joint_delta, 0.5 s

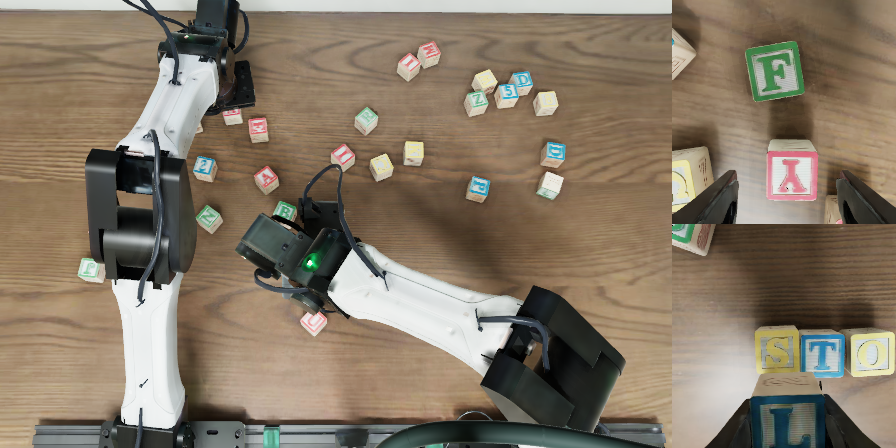R joints 57 107 75 -48 15 56, 243 41 85, 31 -2 -95, -1 -100 2, 30. L joints -6 136 114 -47 -5 -16, 545 204 63, 35 6 -94, 18 -98 1, 47. Camera 24 36 911, 33 -2 -94, 0 -100 2

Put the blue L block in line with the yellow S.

R476505499541501471493 L500500500500500500501
